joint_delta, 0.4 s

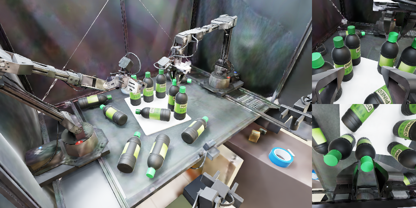R joints 1 9 -2 0 79 -1, -4 -49 189, 0 6 -100, 100 3 0, 29. L joints 5 -31 65 -25 -18 20, 56 128 214, 20 -92 -33, -98 -22 1, 66. Camera -570 479 604, 66 -47 -59, -58 -82 0

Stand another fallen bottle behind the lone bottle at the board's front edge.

R504505498498500505471
